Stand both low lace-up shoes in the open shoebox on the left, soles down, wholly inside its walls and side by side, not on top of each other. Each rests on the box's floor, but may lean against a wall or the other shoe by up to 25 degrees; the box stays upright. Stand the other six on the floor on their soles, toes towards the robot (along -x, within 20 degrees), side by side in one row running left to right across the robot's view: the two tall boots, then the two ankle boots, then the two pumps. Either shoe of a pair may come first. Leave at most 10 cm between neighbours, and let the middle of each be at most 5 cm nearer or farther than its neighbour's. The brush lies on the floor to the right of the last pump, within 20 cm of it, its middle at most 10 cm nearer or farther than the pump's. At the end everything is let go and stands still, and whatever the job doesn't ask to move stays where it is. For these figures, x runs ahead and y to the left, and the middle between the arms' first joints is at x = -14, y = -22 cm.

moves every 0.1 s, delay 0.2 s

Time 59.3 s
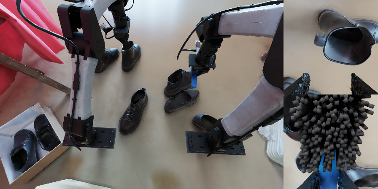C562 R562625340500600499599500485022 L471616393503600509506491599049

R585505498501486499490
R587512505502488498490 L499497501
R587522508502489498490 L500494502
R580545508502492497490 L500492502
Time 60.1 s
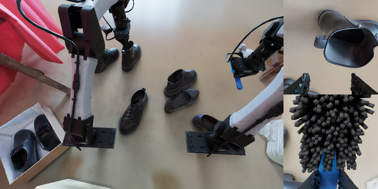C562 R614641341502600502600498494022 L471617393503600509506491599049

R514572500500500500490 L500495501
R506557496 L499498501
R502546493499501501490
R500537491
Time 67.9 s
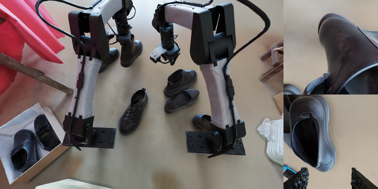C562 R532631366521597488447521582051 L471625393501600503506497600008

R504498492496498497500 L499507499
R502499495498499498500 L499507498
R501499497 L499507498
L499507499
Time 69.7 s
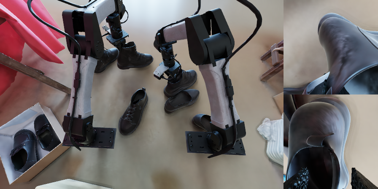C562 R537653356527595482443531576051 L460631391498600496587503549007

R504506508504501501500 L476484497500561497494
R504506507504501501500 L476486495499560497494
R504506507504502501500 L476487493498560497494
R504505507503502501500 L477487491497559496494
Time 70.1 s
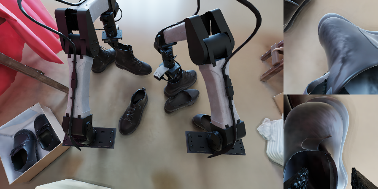C562 R537653356527595483443530576051 L453629392498600497600502493007

R504504507503502501500 L477487489497559496494
R504503506503502501500 L478487488496559496494
R503503504 L478487487496559496494
R502502502501501500460 L479489487496555496494
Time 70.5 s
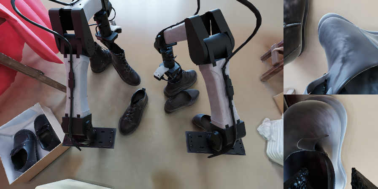C562 R538654357526595485443528577051 L445629392498600497576500435007

R500500502501500500460 L480491487495551496494
R499499501500500500468 L482496488496542496494
R500499500500500500488 L485500488496534496494
R499499500500500500495 L490506487495521496494
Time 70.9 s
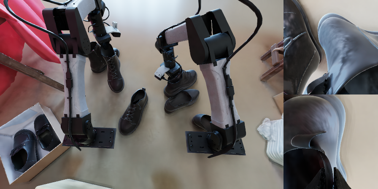C562 R538655358526595485443527578006 L438629393498600499538500408007

R499499500500500500495 L494509486495512497494
R498490501 L498510484494505497494
R497481501498500500496 L500511483494501497494
R495466503 L500509481493500497494
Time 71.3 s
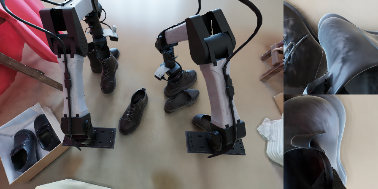C562 R538655358526595485444527578005 L436633393498600499525500403007

R493452504497500499496 L499509479492499497494
R494451504498500498496 L499503480492499497494
R496456502498499498496 L499499481493499497494
R500467495497500498496 L499497482493499497494
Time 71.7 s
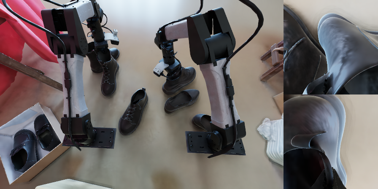C562 R536648363523596488443524579005 L437637392498600499525499403007

R502474491496500497496 L499497481493499497494
R502478491497500497496 L499496480492499497494
R501478492497500498496 L499496480492499497494
R501479494 L499495481492499497494
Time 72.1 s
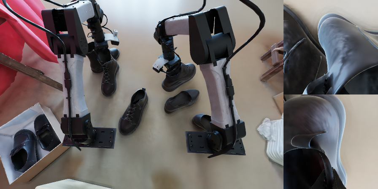C562 R536645363524596486443525578005 L437637392498600499525500403007

R501479495 L499495481493500498494
R501481495 L499496483493500499494
R501484495 L500497487495500499494
R501487496 L501499492496500500494
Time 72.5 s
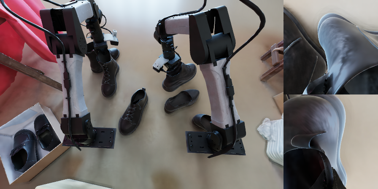C562 R536644362524596485443526578005 L436636390500600496526496403007

R500488498 L501500497
R499490501
R499491503503500500496
R499495503 L500500503
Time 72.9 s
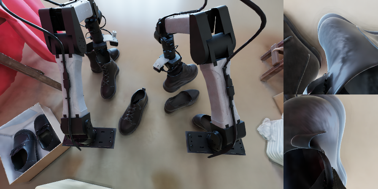C562 R536641361525595483444529578005 L436636387501600492525492404007

R499500502 L500500503
R500503501 L500501503
R500503501 L500502502
R501503501 L500502501
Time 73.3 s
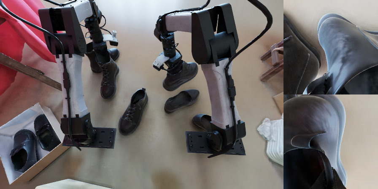C562 R536639361524596485444527578005 L436635388501600492525493404007

R501503501 L500503500
R501503501 L500504500
R501503501 L500504500
R500503501 L500504500
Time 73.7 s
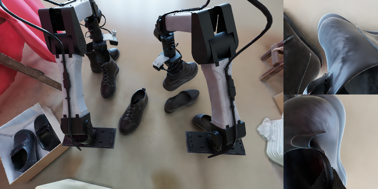C562 R536639361525596485444527578005 L436635388501600493525493404007

R500503501 L500503499
R500503501 L500503500
R500503501 L500503500
R500503501 L500503500
R500490502503507501496 L499510500
R499478503507514502496 L499517499
R498456505512529504496 L500523500
R496434506516543507496 L500529500
R494422507517554511496 L500526500
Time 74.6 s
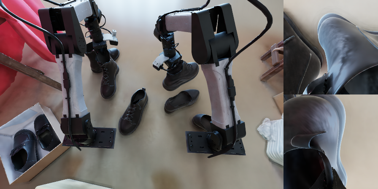C562 R536638362525596486452524584005 L436636388501600493525493404007

R494421505516562514496 L499524499
R496437502511566515496 L499521498499500500530
R495453499505569517496 L500519497499500500530
R492470501501567518496 L500517499499500500521
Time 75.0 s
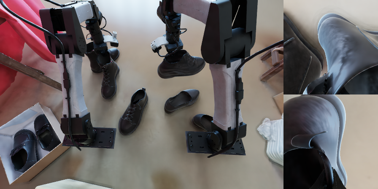C562 R533614367510600499509500600005 L437638388501600493525493404025

R490477504499565519496 L500517499
R489484508498563519496 L499504501
R488489510496562520496 L499492501499500500500
R488495512494560520496 L499479501
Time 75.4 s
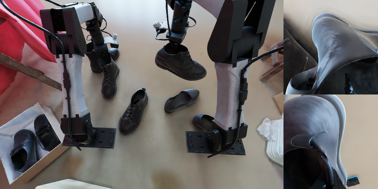C562 R532608368500600499559501581005 L437639386501600491525491404036

R487499514492559521496 L499468499498500500500
R486509519492556522496 L499464497497498501500
R485521524492552522496 L498461495497497501500
R485546524491543521496 L496470497498487502500
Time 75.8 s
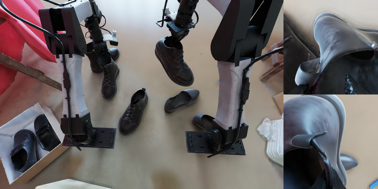C562 R532604371489599501593510536005 L436631388501600493526493404036

R485566525492536519496 L493480499498476503500
R487574519492524516496 L487488502500461504500
R487572515494515514496 L481492505502450505500
R487559514498509513496 L476496504502443505505
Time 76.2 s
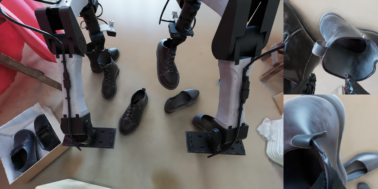C562 R532618373483598496598517498005 L436621390501600496541496409036

R487549512500506513496 L474494506504439505505
R487544512500504513496 L474491508506438504505
R487545510499503513496 L475489510507438504500
R488544507498503513496 L475486512509438504500
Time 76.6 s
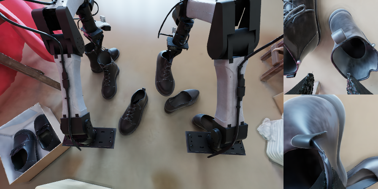C562 R532633374483598493598517492005 L430621390499600495582499443041

R489541503498503512496 L474483513510437504500
R489534502498503512496 L474484512510437503505
R488529503499502512496 L474484512511437503505
R488527503499502512496 L474485511511438502500
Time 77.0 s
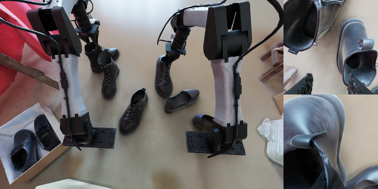C562 R532642374483598492598516491005 L425618392496600499600504498044

R489528500498502512496 L473485511511439502500
R489525498497502512496 L474483514513443501500
R489521498497502512496 L474483515514447501500
R489517499498502512496 L477491514512457501505
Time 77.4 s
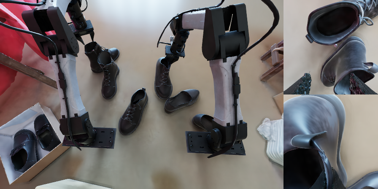C562 R532646375483598492598516491005 L419615394494600503585503552047

R488514500499502512496 L478493517513466502505
R489514500499502512496 L483499515510478503500
R489514499498502512496 L486505511507488503500
R489511499498502512496 L488499510507493503500
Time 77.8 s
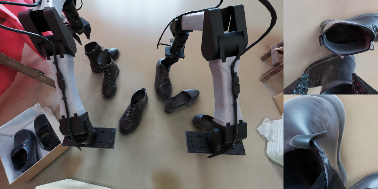C562 R532647374483598492598517491005 L414617394493600504562501578051

R489507499498502510496 L489493510507495503500
R489502499499501508496 L489486512508496504500
R489497500500500507496 L489484513509497504500
R491496500500500505496 L490484512508497504500
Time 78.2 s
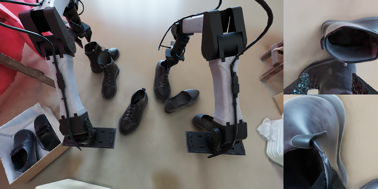C562 R531651374477597490597522488005 L414621394493600502560502580051

R494497499500500503496 L490484512508497504500
R497498498 L491484510507498503500
R499498499 L493485509507498502500
R500498500 L496486507506499502500
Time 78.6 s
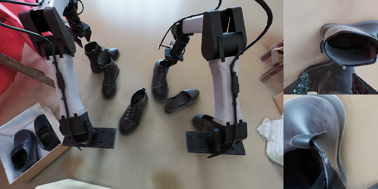C562 R529651374472596490596526488005 L412620395491600504558502581051

R500497501 L499489505504500501500
R499497501 L501496502
R500497501 L502504499
R500497501 L502506498
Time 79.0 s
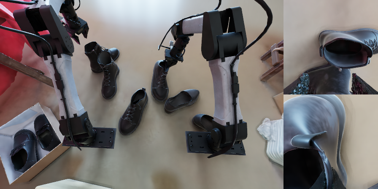C562 R529651374472596490596526488005 L411615397489599510557498582051

R500497501 L502506498
R500497501 L502506498
R500497501 L502506498
R500497501 L502506498
R500497501 L502506498
R501497501 L502506498
R501498501 L501506498
R501498501 L501506498
R500498501 L501505498
R500498501 L501505499
R500498501 L501504499
R501498501 L501503499
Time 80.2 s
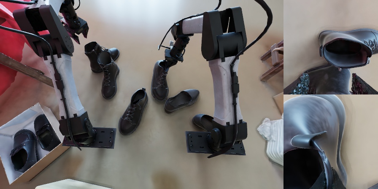C562 R529651374472596490596526488005 L411616397489599510557498582051

R501503501 L500513501497500499500
R500507501 L500523502496499499500
R500511501 L499539505495499499500
R500515501 L498549508495499499500
R501515500 L496549510
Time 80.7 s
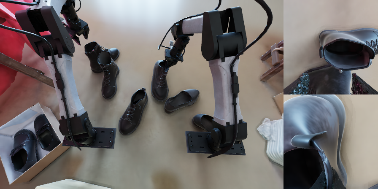C562 R529651374472596491596527488005 L411621396490599506557501582051

R501515499 L495545512
R501514498498500500532 L495535510
R501514497498500500532 L495528507
R501514496498499499521 L495523503
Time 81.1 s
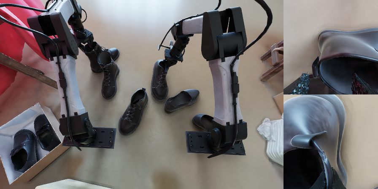C562 R529651375472596492595527488014 L411635398490599503557503582051

R502515497 L495519501500499500500
R507503496497499498500 L495510502
R511492495497499498500 L494505503
R514477495496499498500 L495505502
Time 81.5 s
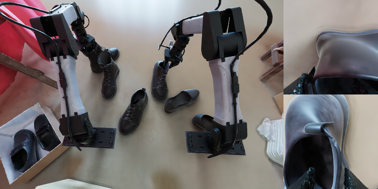C562 R528651375470595492595528488035 L411640397491600502557504582051

R518463497497498498500 L495506501
R520458500501494497500 L495505500
R520458501504489497500 L495505500
R518465494508477496506 L496505500
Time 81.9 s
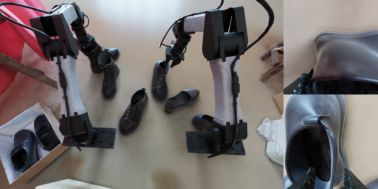C562 R531646374471595488595528487035 L410640398490599503557503582051

R517473490512467495506 L498505500
R518482477513456493509 L500504500500500500460
R519489467512448491506 L501501501500500500460
R518494465512443492507 L501499501500500500468
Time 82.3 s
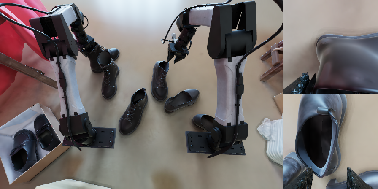C562 R534638371473596489595528512043 L409642398491600502557503582032

R517495468513441493500 L504499505502500498486
R515495469512440494500 L505499505502500498490
R513494469511439494500 L504498505502500498491
R512494469510438495500 L504490503502500498491
